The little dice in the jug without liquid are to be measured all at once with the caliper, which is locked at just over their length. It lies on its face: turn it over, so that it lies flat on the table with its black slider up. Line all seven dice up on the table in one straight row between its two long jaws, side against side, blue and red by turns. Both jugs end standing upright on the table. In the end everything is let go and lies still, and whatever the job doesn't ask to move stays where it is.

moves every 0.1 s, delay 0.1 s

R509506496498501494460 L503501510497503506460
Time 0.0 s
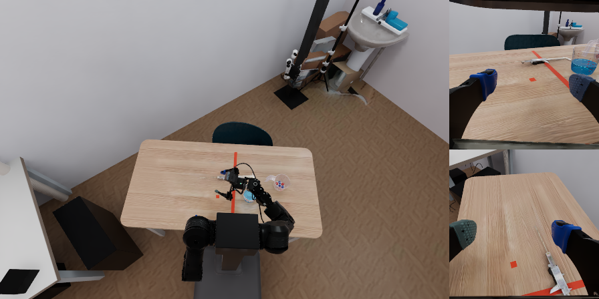C562 R490776347411538526527497596096e568767294 L474808307530494595595508470096e465762243

R517512491495502488460 L506502520494505513460
R522514489495503486461 L506499524494507516460
R524516488495503485480e523487498 L506499523493507515475
R524516487494502485492e523486499 L506500523493506515488
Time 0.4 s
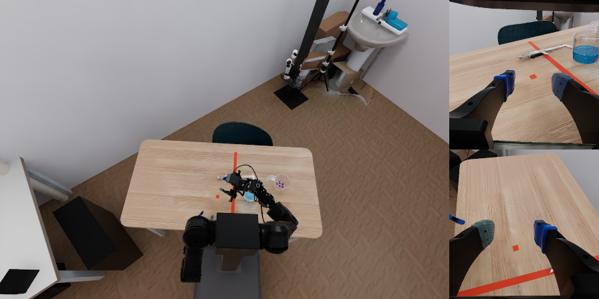C562 R496779344418551527530498595047e571766292 L477809315537508592590521462045e464761242

R526516488495501484500 L506500524493506516500e487498502
R525513491496503485500 L507499524493507515500e485500505
R524515489495503485500 L508498524494508515500
R523515488494502485500 L507499526494508515500
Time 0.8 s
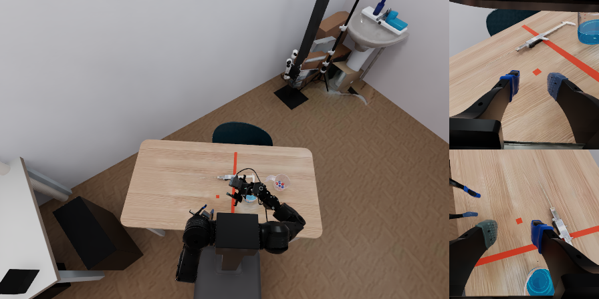C562 R506786338434571525534499594043e578762291 L479811325541531586578537449038e459761244

R523515488494502485500 L507498527495508515500
R523514488494502486500 L507497528495507515500
R523514487494502486500 L508497529495507515500
R524515488495503485500 L508496530495507515500
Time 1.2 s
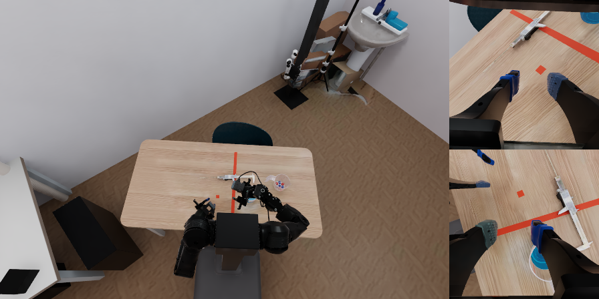C562 R514791334448583520537501593043e581760290 L481812333541548578564545438038e457763248

R523514487495502485500 L507496530495507514500
R523514487494502485500 L507495531496507514500
R523514488494502485500 L507495532496507515500
R523514488494502486500 L508494533496507515500
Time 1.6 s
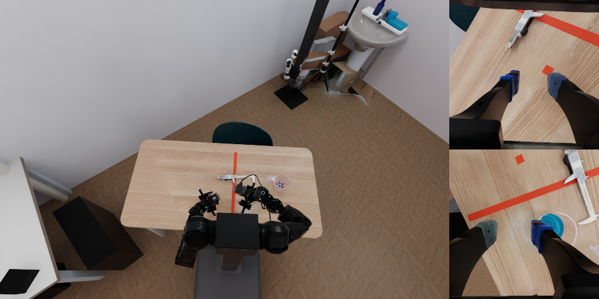C562 R522797329466593515541500591043e583758289 L484814341536565567546550427038e457768258

R523514488494503486500 L508494533496507514500e493508543
R515508492497502491500 L509496532495507514500e493505546
R505503496499500497500 L506497531494508515500
R502501498 L506496533495507514500
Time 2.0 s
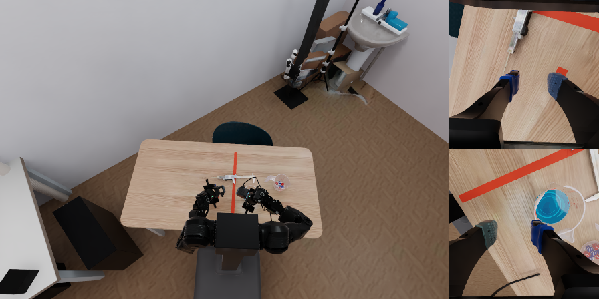C562 R529801326480597511544499590043e584757289 L486814351526579556527550418038e456771274

R502501498e503495504 L509495534496506514500
R502501498e503494504 L507498532495507514500
R503500501 L504500532496506513500e498484551
L501498524499504509500
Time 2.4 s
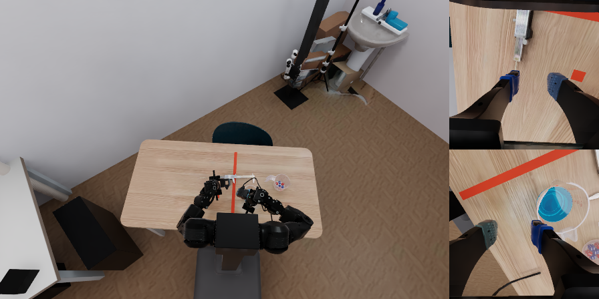C562 R529801325481598510544499590043e584757289 L490817361513589544507544410038e456769293

L501500519501502504500
L502507513
L504510509499501501500e500491516
L504507508e498490517
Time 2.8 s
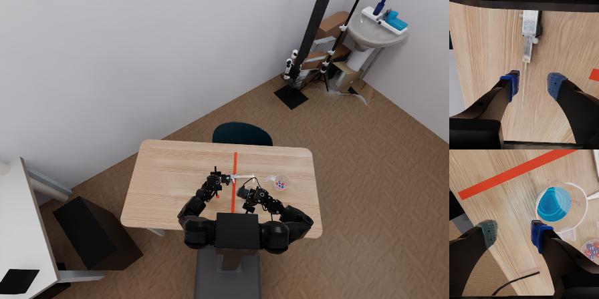C562 R529801325481598510544499590043e585756289 L490820366509589544504544410038e456766301

L501504509
L498503510501500502500
L501504507
Re502496504 L504504507e501493512
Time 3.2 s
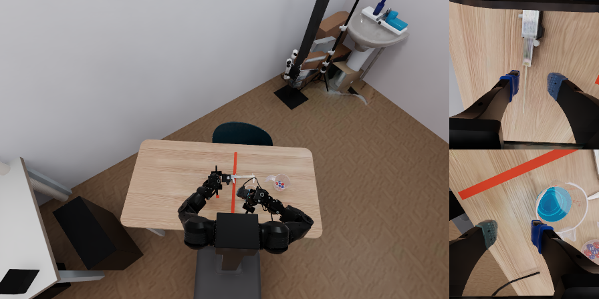C562 R529801325481598510544499590043e585756289 L490822368507590543502543410038e457763305

Re502495504 L504504507e500492513
L501501505
L498498505
L500499503
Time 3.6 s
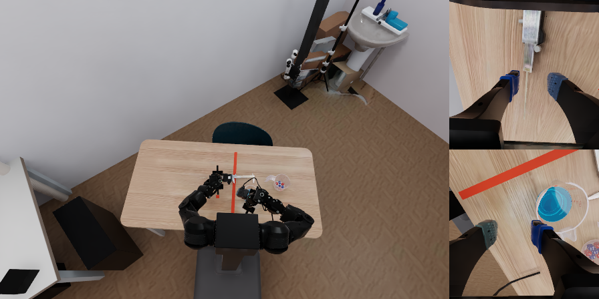C562 R529801325481598510544499590043e585755290 L491823369508590544502544410038e457762307

L500499502
L500499502
hold
hold
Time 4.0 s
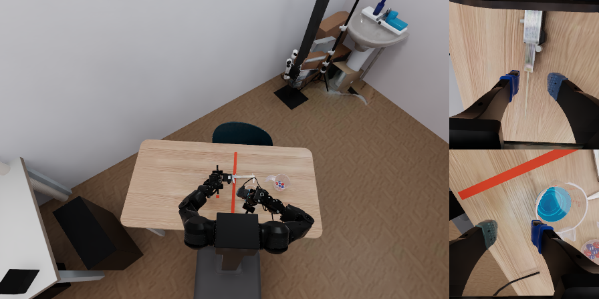C562 R529801325481598510544499590043e585755290 L491823370508589544502544410038e457762308

hold
hold
L501508505500500500492
L502514509500500501492
L503514509499500501495
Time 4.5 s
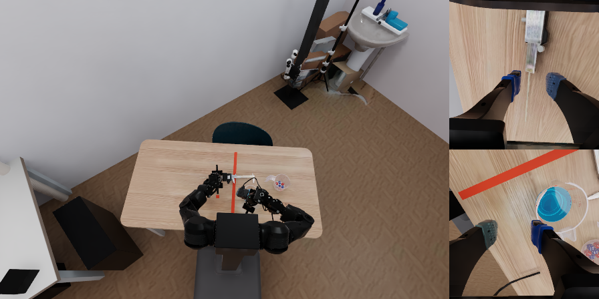C562 R529801325481598510544499590043e585755290 L490826371507590544503544410031e459761309

L506510509
L503505507
L503505505
L503505505
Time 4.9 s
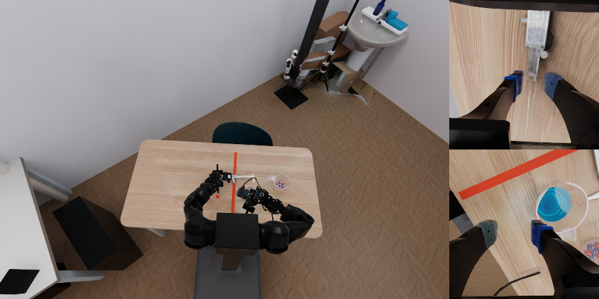C562 R529801325481598510544499590043e585755290 L491829374508590543503543410030e463760312

L503506504
L503506504
L503506503
L502505503e508495507
